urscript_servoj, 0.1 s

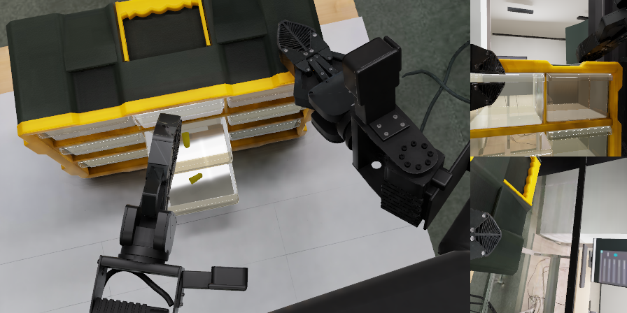R joints 17 -23 16 -148 -27 50 -23, 427 -100 330, 88 26 -39, 28 -96 0, 0. L joints -12 51 -87 -130 -59 62 22, 355 71 289, 93 -36 -4, -4 2 -100, 12. Camera 153 32 960, 21 -5 -98, -22 -98 0
servoj([0.2981, -0.4051, 0.2791, -2.5765, -0.4750, 0.8683, -0.4044]) # right
rq_move(255) # right
servoj([-0.2088, 0.8945, -1.5108, -2.2620, -1.0227, 1.0880, 0.3838]) # left
rq_move(226) # left

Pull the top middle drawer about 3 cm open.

servoj([0.2971, -0.4035, 0.2786, -2.5720, -0.4811, 0.8849, -0.4057]) # right
servoj([-0.2036, 0.8958, -1.5211, -2.2652, -1.0365, 1.0992, 0.3859]) # left
rq_move(245) # left
